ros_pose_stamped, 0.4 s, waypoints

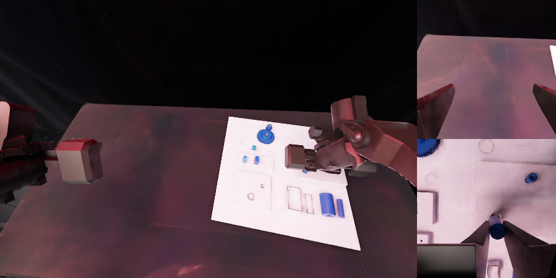R 419 -290 67, 27 -3 -96, -10 -99 0, 12. L 348 246 273, 75 -2 -66, -1 -100 1, 86. Camera 185 -16 545, 56 4 -83, 3 -100 -3
right_pose: {position: {x: 0.4189, y: -0.2905, z: 0.0672}, orientation: {x: 0.989, y: -0.051, z: 0.137, w: 0.006}}
right_gripper: {position: 0.0120}
left_pose: {position: {x: 0.3479, y: 0.2462, z: 0.2731}, orientation: {x: 0.911, y: -0.002, z: 0.413, w: 0.007}}
left_gripper: {position: 0.0860}

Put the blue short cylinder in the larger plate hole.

right_pose: {position: {x: 0.4110, y: -0.2712, z: 0.0825}, orientation: {x: 0.989, y: -0.050, z: 0.137, w: 0.007}}
right_gripper: {position: 0.0058}
